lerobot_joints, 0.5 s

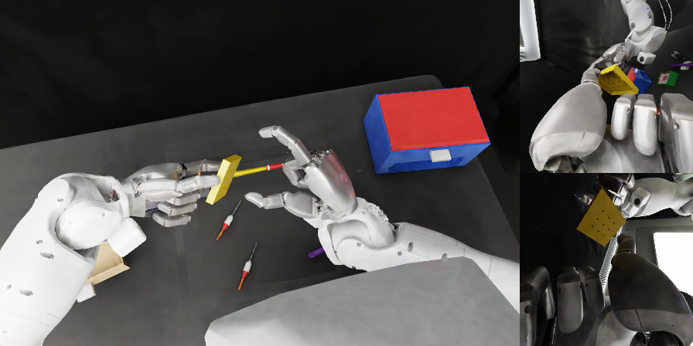R joints 46 -41 18 96 -92 -59 16, 437 3 314, 42 91 3, -74 36 -57, 89, tips -55 -45 200, -55 -149 199, -19 -77 100, 0 -79 94, 19 -84 81. L joints 49 -45 40 84 -12 35 -33, 431 71 286, -35 -93 13, 46 -29 -84, 71, tips -53 60 200, -53 144 200, -17 76 101, 2 78 95, 22 81 85. Camera 191 52 875, 38 -8 -92, -20 -98 0
{"right_j1.pos": 45.8, "right_j2.pos": -41.2, "right_j3.pos": 18.2, "right_j4.pos": 96.0, "right_j5.pos": -92.4, "right_j6.pos": -58.7, "right_j7.pos": 15.8, "right_grip.pos": 95, "right_thumb_x.pos": -55.0, "right_thumb_y.pos": -45.0, "right_thumb_z.pos": 200.4, "right_index_x.pos": -54.6, "right_index_y.pos": -148.9, "right_index_z.pos": 198.9, "right_middle_x.pos": -18.9, "right_middle_y.pos": -76.7, "right_middle_z.pos": 99.8, "right_ring_x.pos": -0.2, "right_ring_y.pos": -79.0, "right_ring_z.pos": 93.8, "right_little_x.pos": 19.3, "right_little_y.pos": -84.1, "right_little_z.pos": 81.2, "left_j1.pos": 49.5, "left_j2.pos": -44.8, "left_j3.pos": 40.4, "left_j4.pos": 84.4, "left_j5.pos": -12.3, "left_j6.pos": 35.4, "left_j7.pos": -33.3, "left_grip.pos": 75, "left_thumb_x.pos": -53.5, "left_thumb_y.pos": 59.6, "left_thumb_z.pos": 199.9, "left_index_x.pos": -53.2, "left_index_y.pos": 144.1, "left_index_z.pos": 199.9, "left_middle_x.pos": -16.5, "left_middle_y.pos": 76.1, "left_middle_z.pos": 101.2, "left_ring_x.pos": 1.9, "left_ring_y.pos": 78.0, "left_ring_z.pos": 94.6, "left_little_x.pos": 21.5, "left_little_y.pos": 80.9, "left_little_z.pos": 84.9}

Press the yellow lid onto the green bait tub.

{"right_j1.pos": 38.6, "right_j2.pos": -34.7, "right_j3.pos": 26.9, "right_j4.pos": 93.0, "right_j5.pos": -92.2, "right_j6.pos": -57.3, "right_j7.pos": 22.5, "right_grip.pos": 100, "right_thumb_x.pos": -55.5, "right_thumb_y.pos": -43.8, "right_thumb_z.pos": 200.2, "right_index_x.pos": -55.4, "right_index_y.pos": -150.4, "right_index_z.pos": 198.6, "right_middle_x.pos": -18.9, "right_middle_y.pos": -76.7, "right_middle_z.pos": 99.8, "right_ring_x.pos": -0.2, "right_ring_y.pos": -78.9, "right_ring_z.pos": 93.9, "right_little_x.pos": 19.3, "right_little_y.pos": -84.1, "right_little_z.pos": 81.2, "left_j1.pos": 54.3, "left_j2.pos": -44.3, "left_j3.pos": 34.5, "left_j4.pos": 83.1, "left_j5.pos": 4.5, "left_j6.pos": 34.3, "left_j7.pos": -34.4, "left_grip.pos": 29, "left_thumb_x.pos": -53.6, "left_thumb_y.pos": 59.3, "left_thumb_z.pos": 199.9, "left_index_x.pos": -53.0, "left_index_y.pos": 143.7, "left_index_z.pos": 199.9, "left_middle_x.pos": -16.5, "left_middle_y.pos": 76.1, "left_middle_z.pos": 101.2, "left_ring_x.pos": 1.9, "left_ring_y.pos": 78.0, "left_ring_z.pos": 94.6, "left_little_x.pos": 21.5, "left_little_y.pos": 80.9, "left_little_z.pos": 84.9}
